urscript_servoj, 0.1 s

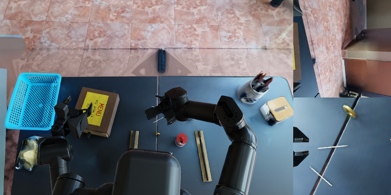R joints -81 -21 121 -84 -20 29 45, 469 -84 66, 5 4 -100, 87 49 6, 14. L joints 21 13 24 -128 11 37 -29, 458 341 227, 93 -22 -28, -23 -97 0, 105. Camera 40 -1 1257, 40 2 -92, 8 -100 1
servoj([-1.4206, -0.3645, 2.1193, -1.4634, -0.3529, 0.4978, 0.7806]) # right
rq_move(222) # right
servoj([0.3717, 0.2194, 0.4104, -2.2267, 0.1979, 0.6380, -0.5115]) # left
rq_move(0) # left

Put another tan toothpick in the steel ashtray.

servoj([-1.4113, -0.3046, 2.1213, -1.4207, -0.3499, 0.4877, 0.8130]) # right
rq_move(218) # right
